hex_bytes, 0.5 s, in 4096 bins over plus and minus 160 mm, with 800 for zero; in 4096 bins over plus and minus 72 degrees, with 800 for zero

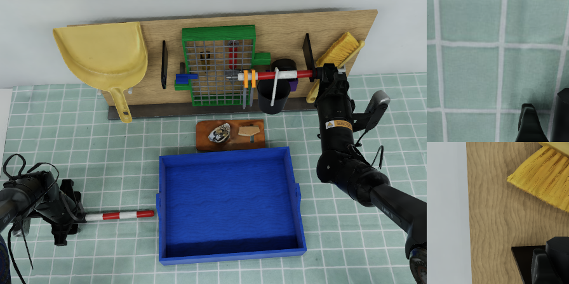R 211 619 460, 4 9 99, 0 100 -9, 24. L -359 840 222, -3 100 0, -6 0 100, 45. Camera 858, -4 89 45, 100 4 0

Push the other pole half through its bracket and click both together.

8027FC803800800800FFF8008048087FE800801FEC
